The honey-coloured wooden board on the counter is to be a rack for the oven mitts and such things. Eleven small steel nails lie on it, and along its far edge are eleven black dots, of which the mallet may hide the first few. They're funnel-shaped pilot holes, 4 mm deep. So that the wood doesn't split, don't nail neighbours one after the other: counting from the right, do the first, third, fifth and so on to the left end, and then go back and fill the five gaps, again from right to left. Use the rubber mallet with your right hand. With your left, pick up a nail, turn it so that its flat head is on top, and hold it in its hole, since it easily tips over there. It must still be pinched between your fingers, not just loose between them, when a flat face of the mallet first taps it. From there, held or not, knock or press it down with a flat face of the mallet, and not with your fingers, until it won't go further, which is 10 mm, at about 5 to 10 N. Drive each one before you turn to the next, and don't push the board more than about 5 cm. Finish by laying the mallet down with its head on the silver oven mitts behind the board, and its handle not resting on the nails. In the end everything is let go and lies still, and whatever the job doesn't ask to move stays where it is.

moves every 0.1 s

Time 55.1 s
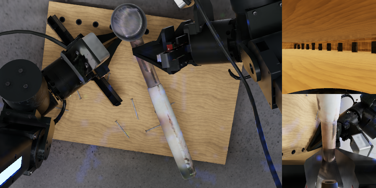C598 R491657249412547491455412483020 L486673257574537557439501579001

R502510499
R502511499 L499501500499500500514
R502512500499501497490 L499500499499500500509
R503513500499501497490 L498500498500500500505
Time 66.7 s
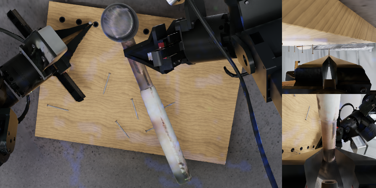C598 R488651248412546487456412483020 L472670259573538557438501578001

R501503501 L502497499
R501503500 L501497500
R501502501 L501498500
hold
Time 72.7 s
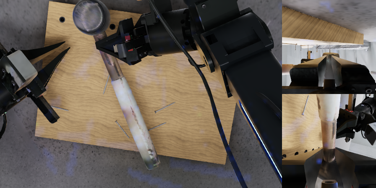C598 R477660251412545488457411482020 L462669251574537556439502579009

R501503501
R501503500
R501503500
R501503500
R501492500 L498498498490495497500
R501481500 L497495496480491494500
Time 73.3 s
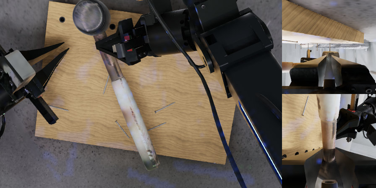C598 R477659251413548488455412483020 L462668250574538556437508577009

R500476500 L495496491467485491500
R498472500501498503490 L494499486458481490500
R491473501502497506490 L494502482454477489500
R484474502503496508490 L495504480453475490500
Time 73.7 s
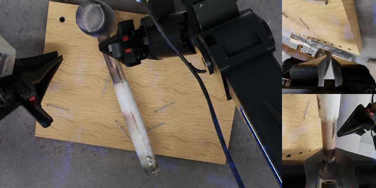C598 R478658250417554488447416488020 L460665245567554550426548547009

R485475502504496509490 L495505479453474492500
R488475503504496511490 L495506478454473493500
R490475502504496511490 L495507477455471496500
R490475502504495511490 L495507476455470498500
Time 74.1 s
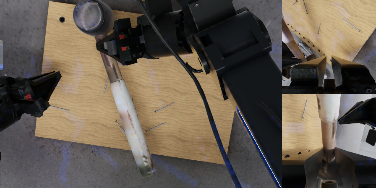C598 R478658250417555488446416489020 L460665238559573536426566489009

R490475502505495511490 L494506476457469500500
R490476501505495511490 L494508475457468502500
R490477500504495511490 L494509476458467506500
R492478499502496510490 L494509476459467508500
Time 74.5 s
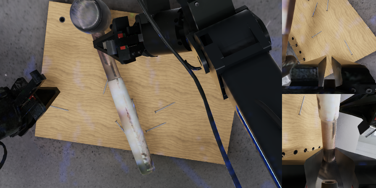C598 R476657251415552489450415486020 L459665230548587515441544433009

R494482498501497508490 L494513476462467511500
R496488498501498505490 L494515476464467513500
R498493499500498503490 L494515482472474513500
R499498499 L494514487479480511500
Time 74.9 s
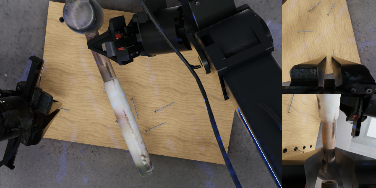C598 R475652251413547487455412484020 L459669225536593495467508406009

R500500499 L494510492487489508500
R500503498 L495505494493495505500
R500503498 L496502495497499503500
R500502499 L496502495497499503500
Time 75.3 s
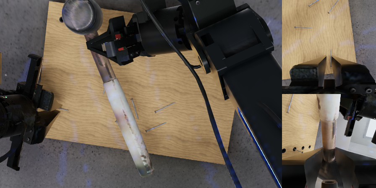C598 R475652251413547487455412484020 L459670224534594491473501404009

L496502496498500503500
L496502496498500503500
L497502497
L499502498
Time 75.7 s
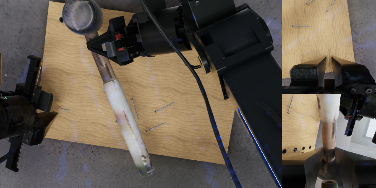C598 R475652251413547487455412484020 L458671224532594490473499404009

hold
hold
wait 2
L499503500
L499506500
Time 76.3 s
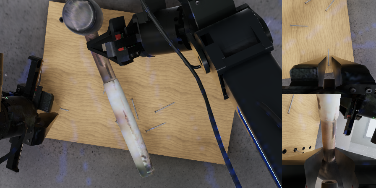C598 R475653251413547487455412484020 L458672223532594489473498404009

L499507501
L499507502
L499506502
L499505501
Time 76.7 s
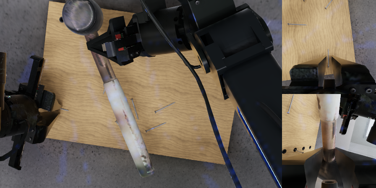C598 R475652251413547487455412484020 L458674223532594489473498404009

L500503501501500500491
L500502501501500500491
L499502498
L498503498
L498503498
L499502498
L499502498
L499503498
L499502498
L499502498
L498502498
L499502498
L499502498
L499498498
L499493498
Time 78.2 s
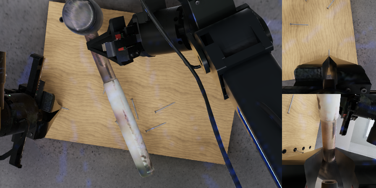C598 R475652251413547487455412484020 L458674224532594490473499404001

L499491500507507497500
L500489505515515493500
L501488517526524489500
L503487525534531487500
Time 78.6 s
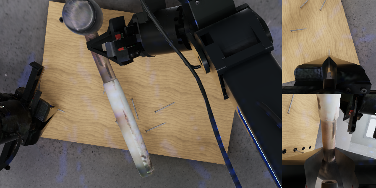C598 R475652251413547487455412484020 L457671225538593501455519413001

L504487531539534488500
L504487533541535491500
L504488535543534494500
L504488535544533496500
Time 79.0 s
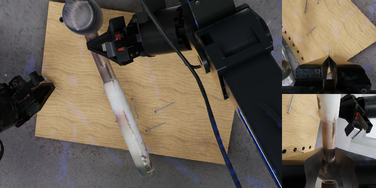C598 R475652251413547487455412484020 L456669234552582524431557455001

L504489535545532499500
L505490534546532502500
L505490534547531504500
L504490534547529505500
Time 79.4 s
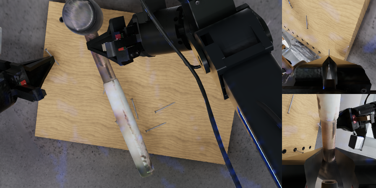C598 R475652251413547487455412484020 L457669246561567542423562515001

L504490532548528507500
L505490531549527509500
L506491527547524510500
L506492523546522511500
